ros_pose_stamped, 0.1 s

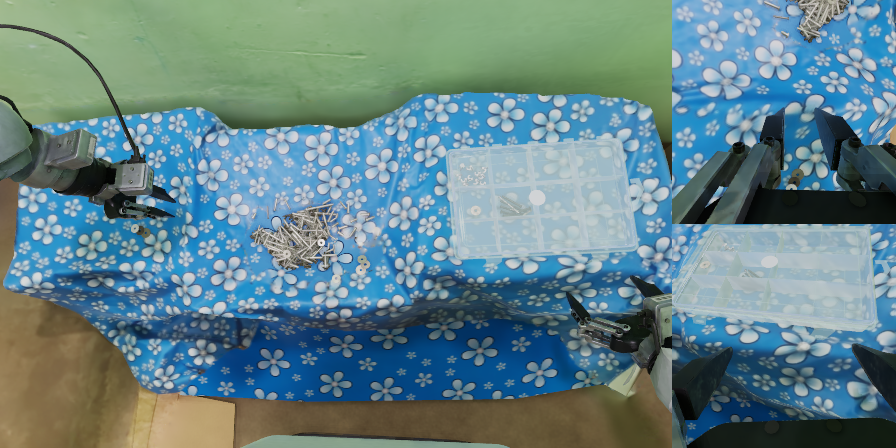R 294 -329 105, 78 22 -59, 26 -97 -3, 101. L 419 362 121, 4 -39 -92, -100 -5 -2, 26. Camera 140 2 873, 31 9 -95, 2 -100 -9
right_pose: {position: {x: 0.2942, y: -0.3292, z: 0.1055}, orientation: {x: -0.885, y: -0.108, z: -0.447, w: 0.072}}
right_gripper: {position: 0.1014}
left_pose: {position: {x: 0.4191, y: 0.3625, z: 0.1213}, orientation: {x: 0.708, y: -0.677, z: 0.150, w: 0.130}}
left_gripper: {position: 0.0259}

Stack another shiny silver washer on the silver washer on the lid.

left_pose: {position: {x: 0.4215, y: 0.3977, z: 0.1174}, orientation: {x: 0.703, y: -0.683, z: 0.149, w: 0.131}}
left_gripper: {position: 0.0264}
